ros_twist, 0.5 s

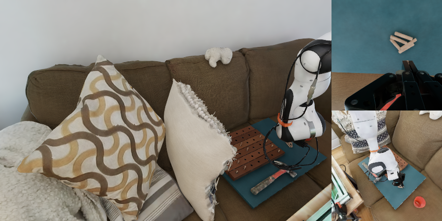R 424 -308 97, 8 -46 -88, 99 15 1, 4. Camera 1 733 880, 70 -37 -60, -43 -90 5

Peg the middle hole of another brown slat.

twist: {linear: {x: 0.004, y: 0.136, z: 0.027}, angular: {x: 0.70, y: 0.07, z: -0.07}}
gripper: {position: 0.000}
